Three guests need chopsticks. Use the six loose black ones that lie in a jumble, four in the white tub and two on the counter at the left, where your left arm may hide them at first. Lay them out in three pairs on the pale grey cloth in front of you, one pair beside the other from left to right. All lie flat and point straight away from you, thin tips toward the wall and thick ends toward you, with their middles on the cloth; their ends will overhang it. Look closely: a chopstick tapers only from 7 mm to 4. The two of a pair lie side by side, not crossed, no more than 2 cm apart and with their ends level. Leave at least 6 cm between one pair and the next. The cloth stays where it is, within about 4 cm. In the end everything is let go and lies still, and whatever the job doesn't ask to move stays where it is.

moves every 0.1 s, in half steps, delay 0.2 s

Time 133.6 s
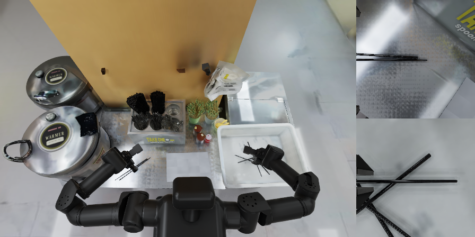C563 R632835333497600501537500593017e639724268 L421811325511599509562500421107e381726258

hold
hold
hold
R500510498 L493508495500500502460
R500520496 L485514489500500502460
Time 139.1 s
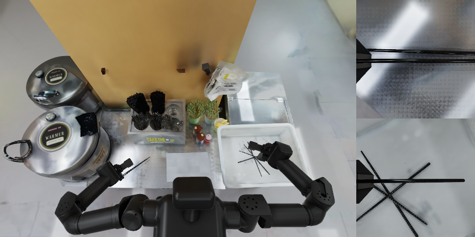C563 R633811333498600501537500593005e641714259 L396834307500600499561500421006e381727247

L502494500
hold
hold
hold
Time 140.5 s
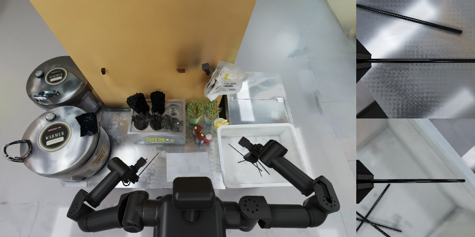C563 R602795330484598511566502575005e642711259 L424830303500600499579500439006e388745250

R357474492496556518495 L685490484494426501495e551574533
R393484492493542511495e492520543 L636492477488440505495e539554528
R386494487487546509495e487530552 L629498467484440506495e550564517
R378516488482548502495 L632508471488446503495e567576504
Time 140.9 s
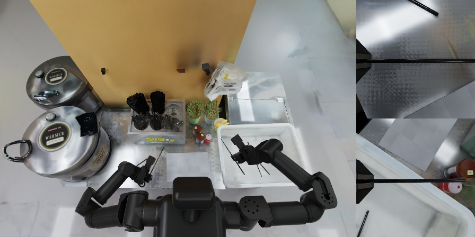C563 R583790330477595519582509557005e641712263 L444830305503600506590500457006e392752253

R375536480476544496495 L636512475496458496495
R381562477475538490495 L617514485500470498495
R391582478476534484495 L609516483498482498495e531520567
R413608478478520482495 L587520490500494500495
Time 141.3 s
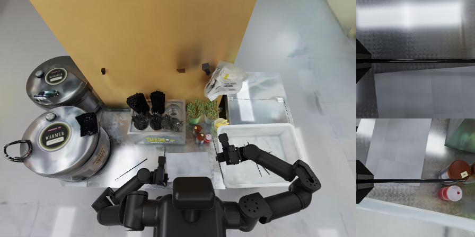C563 R557793328484598514597513519005e634723279 L473832300499600500600501499006e404767256

R436624482480508482495 L573524491
R465624489487504485495e435548551 L552530493
R481618492491500491495e451534533 L536532497
R498600496495500494495 L518526498
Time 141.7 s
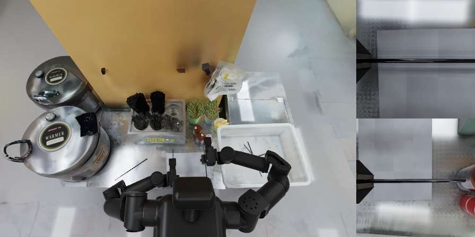C563 R542812326496600504600504505005e621737294 L489835298500600500600500505006e411771266

R499588494 L508518499e502496518
R503570494 L500508502500498500514e492490523
R503556494 L494502501500500502505
R502538496 L496500500
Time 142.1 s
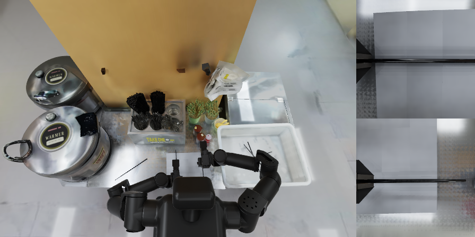C563 R539834326499600501600501504005e613744298 L494840297500600500600500505007e415773268

R502526496
R500512498500500498514
R500504498500500498506 Le492488521
Le492488521
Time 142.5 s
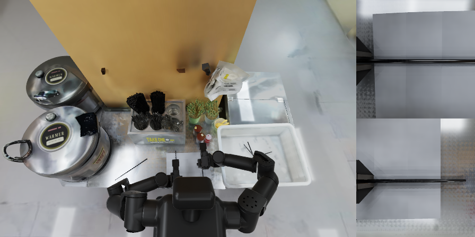C563 R539841326500600500600500504006e611747298 L494841298500600500600500505012e414772270

hold
hold
hold
hold
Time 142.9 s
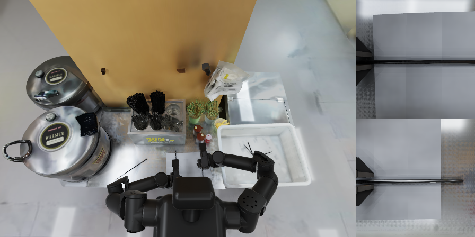C563 R539841326500600500600500504011e610747299 L493841298500600500600500505011e413771272

hold
hold
hold
hold
